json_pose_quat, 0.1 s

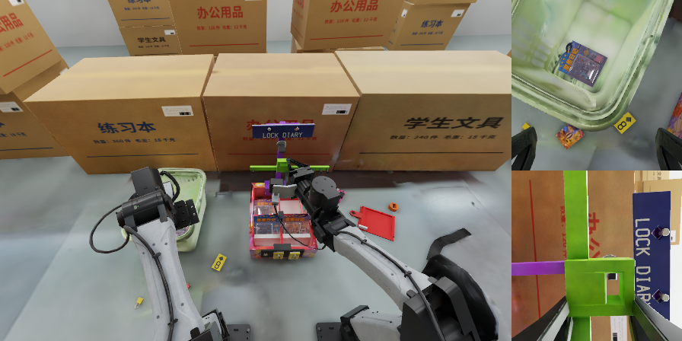R 411 -34 316, 94 34 -1, 3 -3 100, 48. L 247 313 273, 42 17 -89, 38 -92 0, 95. Camera -71 69 822, 68 1 -73, -1 -100 -2
{"right": {"position": [0.411, -0.034, 0.316], "rotation": [0.393, 0.419, 0.576, 0.581], "gripper": 0.048}, "left": {"position": [0.247, 0.313, 0.273], "rotation": [0.045, -0.954, -0.191, -0.227], "gripper": 0.095}}

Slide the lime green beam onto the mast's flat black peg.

{"right": {"position": [0.413, -0.035, 0.324], "rotation": [0.396, 0.412, 0.570, 0.590], "gripper": 0.037}, "left": {"rotation": [0.045, -0.954, -0.191, -0.228], "gripper": 0.096}}
